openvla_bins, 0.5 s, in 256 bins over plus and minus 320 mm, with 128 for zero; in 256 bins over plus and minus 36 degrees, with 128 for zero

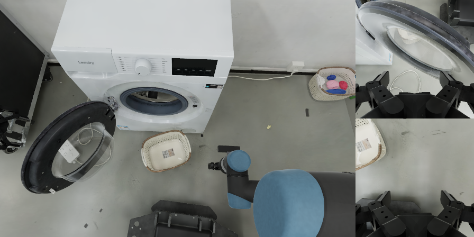R 216 241 948, 0 33 94, 100 4 -2, 85. L -564 50 713, 47 31 82, -3 94 -34, 85. Camera 1374, 0 -34 -94

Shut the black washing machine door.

128 128 128 128 128 128 254 129 131 133 128 128 128 254
